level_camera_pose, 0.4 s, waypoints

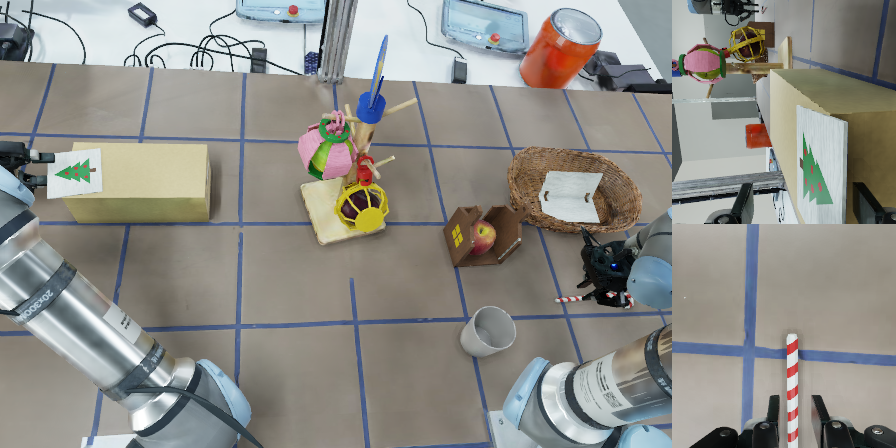R 686 904 406, 0 100 0, -14 0 99, 25. L -447 833 569, 94 22 27, -21 98 -7, 68. Camera 954, 12 86 50, 99 -14 0
R672726352500600500486500599025 L388708392594522527479598493068

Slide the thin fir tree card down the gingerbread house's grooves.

R672726352500600500486500599026 L389708393594522527479598493002
